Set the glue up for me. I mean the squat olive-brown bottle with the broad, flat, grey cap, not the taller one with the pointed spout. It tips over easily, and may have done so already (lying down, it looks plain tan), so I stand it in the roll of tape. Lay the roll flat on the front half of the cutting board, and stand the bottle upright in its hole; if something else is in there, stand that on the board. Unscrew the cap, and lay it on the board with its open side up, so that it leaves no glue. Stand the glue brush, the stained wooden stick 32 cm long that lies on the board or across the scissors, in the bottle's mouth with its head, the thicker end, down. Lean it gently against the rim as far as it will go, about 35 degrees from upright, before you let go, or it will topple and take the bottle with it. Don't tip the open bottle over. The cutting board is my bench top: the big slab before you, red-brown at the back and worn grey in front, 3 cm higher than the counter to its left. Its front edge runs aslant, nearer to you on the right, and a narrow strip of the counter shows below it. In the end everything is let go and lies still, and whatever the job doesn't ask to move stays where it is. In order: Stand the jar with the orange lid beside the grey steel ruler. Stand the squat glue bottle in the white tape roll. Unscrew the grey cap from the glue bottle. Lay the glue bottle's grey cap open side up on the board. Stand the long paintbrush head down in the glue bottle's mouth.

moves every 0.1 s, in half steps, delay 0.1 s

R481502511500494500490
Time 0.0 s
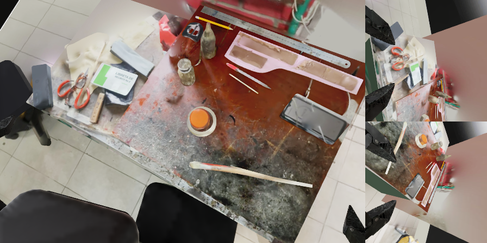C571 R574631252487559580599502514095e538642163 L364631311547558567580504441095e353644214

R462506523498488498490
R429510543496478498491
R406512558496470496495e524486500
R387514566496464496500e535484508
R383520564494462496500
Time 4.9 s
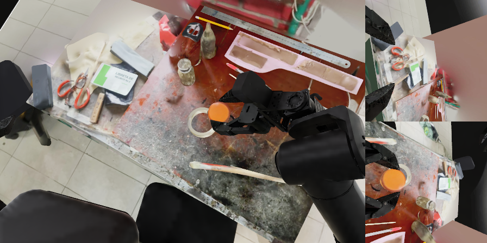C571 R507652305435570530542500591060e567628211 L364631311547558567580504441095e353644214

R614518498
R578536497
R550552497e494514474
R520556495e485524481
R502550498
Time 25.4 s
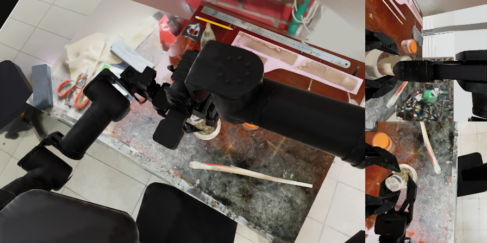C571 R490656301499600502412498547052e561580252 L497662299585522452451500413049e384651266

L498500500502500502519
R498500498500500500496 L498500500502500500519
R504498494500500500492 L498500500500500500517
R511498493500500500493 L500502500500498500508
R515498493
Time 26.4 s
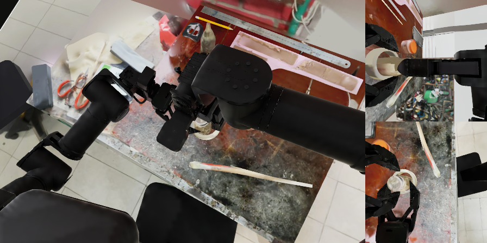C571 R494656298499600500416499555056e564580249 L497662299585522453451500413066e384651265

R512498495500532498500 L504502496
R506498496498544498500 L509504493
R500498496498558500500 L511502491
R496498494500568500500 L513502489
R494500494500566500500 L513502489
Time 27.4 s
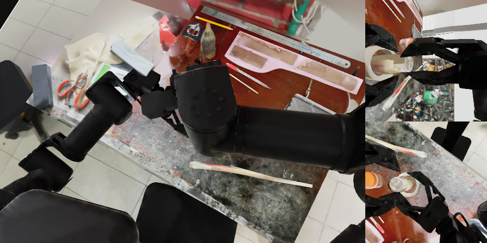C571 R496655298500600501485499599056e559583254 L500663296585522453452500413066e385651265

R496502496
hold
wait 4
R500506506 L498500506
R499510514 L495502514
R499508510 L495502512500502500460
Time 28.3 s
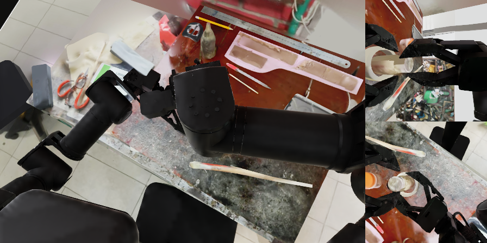C571 R495656299500600500486500599056e559583255 L499663297585523453451500413066e384651266

R500504504 L500500506500500500460
R500500502500498498460 L502498500500500500460
R500502502500498498460 L502498498500500500460
R500500502500500500460 L500498498500500500460
R502500498498500500461 L500498500500500500460
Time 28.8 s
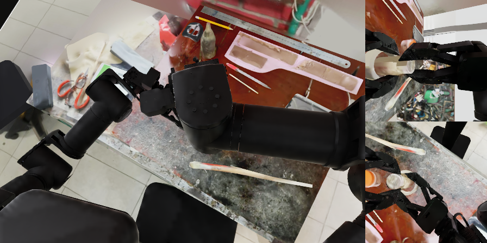C571 R495657299500600501485500599040e558584255 L499663298585523452451500413049e384650267

R502500500500500500461
R502502500500500500461
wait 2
R502500500500488500490
R502500500500476500490
R502500498500460500490
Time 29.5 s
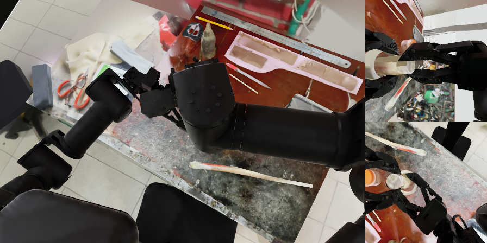C571 R495657299500600500477500597040e560583254 L499663298585523452451500413049e384650267

R502500498500446500490
R504500498500438498490
R504500498500436498490
R504500498500436500490
R504500498498436500490
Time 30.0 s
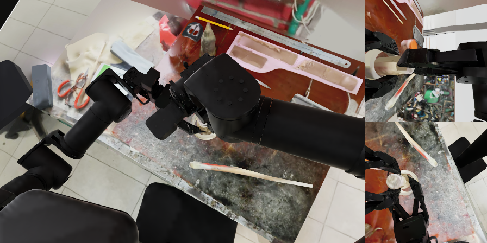C571 R495657299500600501429499571040e563581250 L499663298585523452451500413049e384650267

R506500498498436500490
R504500498500436500490
R504502500500436498490
R504502500500436498490e485510517
R504502498498436498490e481512521
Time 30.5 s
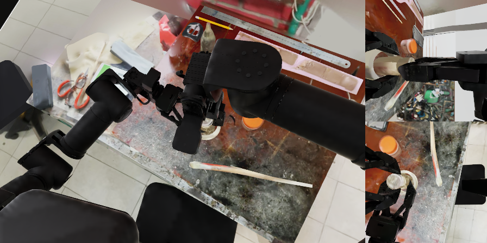C571 R495656299500600501403499525040e563581250 L499663298585523452451500413049e385650267

R502504498498436500490
R502506498498438498490
R504508498498440498490
R504506498498454498490
R504506498500468498490
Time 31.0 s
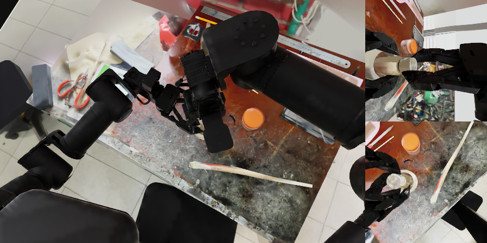C571 R495655299499600500406499467040e557582256 L499663298585523452451500413049e385650267

R502506498500482498490
R502506498498494498490
R504506498
R504508496
R504506496
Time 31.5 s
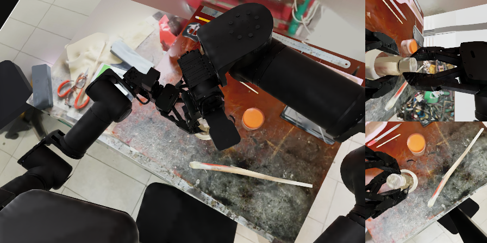C571 R495655299499600500408499461040e555582258 L499663298585523452451500413049e384650267

R506506496
R506506496
R504506496
R504506496
R506506496
R506506496
R504506496
R504506496
R506500496
R506492496
R506486498
R504482500 L500504502
R504488500 L500506504
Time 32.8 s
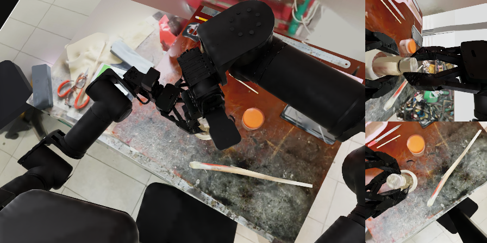C571 R495653299500600499408499461040e555581258 L499662298585522452451500413049e385650267

R504496500 L500506502
L498506502
L498506502
L498506502
L498506502
L498506502
L498506502
L498506502
L498506502
L498506502
L498506502
L498506502
R500494500500492500490 L498506502
R500490500500486500490 L498506502
R500484502500480500490 L498506502
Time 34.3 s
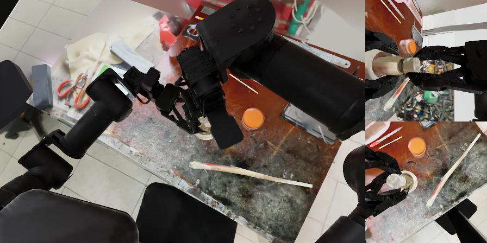C571 R496652299500600500410500456040e554579258 L499662298585523452451500413049e385650267

R500482502500478500490 L498504502
R498482502502480502490 L498504502
R496484502502482502490 L498504502
R496490504502492500490
R496494506 L500504496
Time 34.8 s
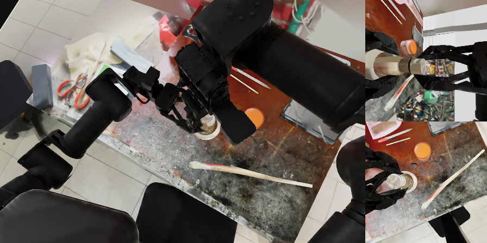C571 R496649298500600500419500442040e552578260 L499663298585523452451500413049e385650267

R496496506 L500502496
R496498504 L500502496
R496498504 L500502496
R498498504 L500502496
R498498504 L500502496
R498498504 L500504498
R498498504 L500502498
R498498504
R498498504
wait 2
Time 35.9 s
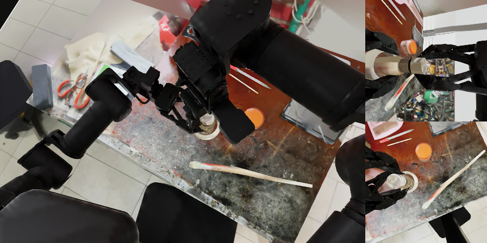C571 R496648299500600500418500442040e553578259 L499663298585523452451500413049e384650267

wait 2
R498478500 L502504500
R498458500500500502490 L500506500
R500448502500510524490 L500504500
R500454502499518546490 L500504500
R506464502496526560490 L500504500498500500527
R504470500496530564490 L500504500498500500527
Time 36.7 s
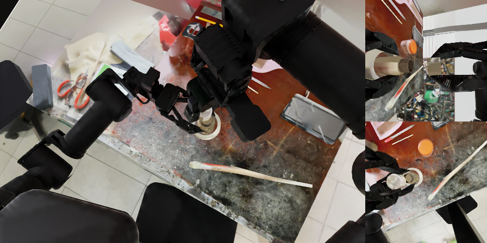C571 R494637299473596501416477450040e559582253 L499663298585523452451500413050e385650267

R502476504495530566490 L500504500500500500525
R500482506495530566490 L500500498500500500513
R497490510493530566490
R495494512493530568490
R493498516493528568490e493626433 L483490511
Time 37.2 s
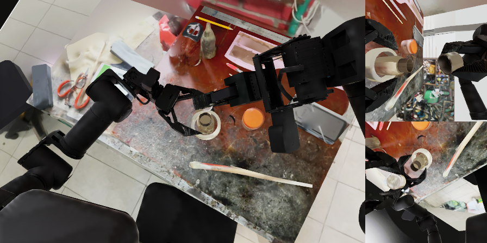C571 R491630303425566512434431471040e568605237 L499663298585523452451500413075e383650267

R493500516493528566490 L464482522
R487500515493528568490 L441454540
R487498513493528568490 L428432551
R487498513493526568490 L444396552504500500490
R487498515493526568490 L465374546504502502490
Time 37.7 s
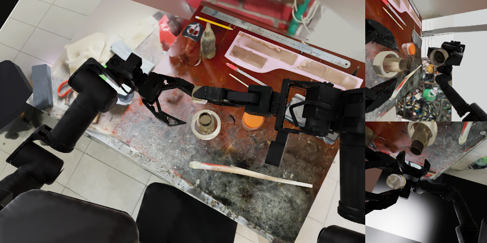C571 R489627308407516532478404484040e559633222 L486651306585523452451498413074e379645272

R487496517495526566490 L479366543506502502492
R487496513496524562490 L483374547506502502500
R491496509497518546490e437548454 L487402537
R494496506498512534490e465526461 L490428529
R496500500499506514490 L493466516
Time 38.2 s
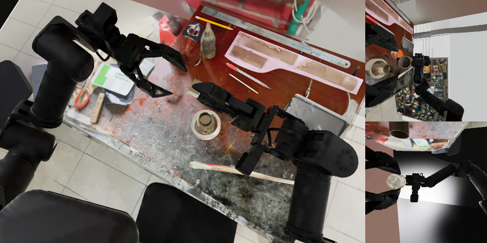C571 R488625312416475548520403486040e541651211 L482625315583525451449499414066e379636283

R496504498 L497486508
hold
hold
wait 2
L515504489
L532510478
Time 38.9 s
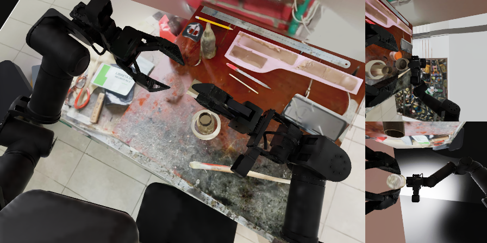C571 R487625312417474549522403486040e540652209 L482623316583525451450500414066e379634285

L542516471
L540516471
L532512478
L525510484
L515506491502500502460
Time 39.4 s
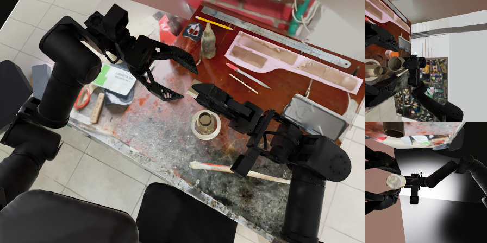C571 R487625312417474549522403486040e540652209 L490626310583525451449500414066e382637283

L506504494502500502460
L502500498500500500460
L502500500500500500460
L502500500500500500462
L502500500500500500462
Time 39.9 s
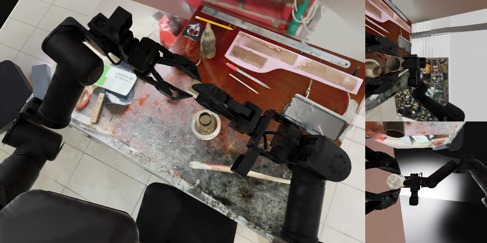C571 R487625312417474549522403487040e540652209 L492626309583526451449500414039e383637283

L502500500500500500462
hold
R500500500500498500523
R500500500500498500523
R500500500500500500520
R500498498500500500509
hold
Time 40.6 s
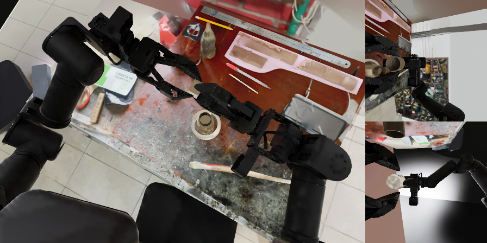C571 R487625312417474549522403487060e540652209 L492626309583526451449499414040e383637284

hold
R517506491
R533512480
R557524460486500501500e558472450 L496506506507502509490
R568534445472498502500e581454425 L493512512513504515490
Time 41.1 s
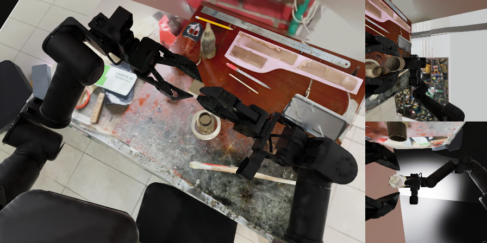C571 R493626308417474549524404489061e546648204 L492627310582529451449500414040e384634285

R551550435450492499483 L488518521522506528490
R529552436434490499483 L486526527529508540490
R515554429428488499486 L484526533537510547490
R515556427428488499494 L483528537541512551490
R515558429428488499500 L482538535542512553490
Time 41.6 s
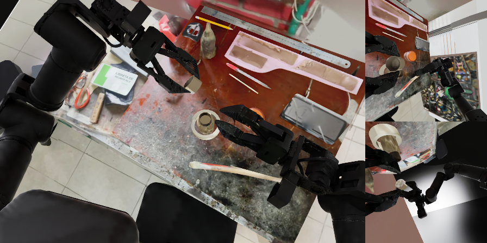C571 R503635294414498551526413541044e566628186 L488634317562566459442504419040e386620295

R517560429428488499500e555386466 L484544533542512553490e523404542
R517564427430488501500e545392481 L486560527540512553490e530414534
R519562431432490501500 L484574531542510553490
R519570431430490501500 L487590521539512551490
R519572429428490501500 L487600515537512551490
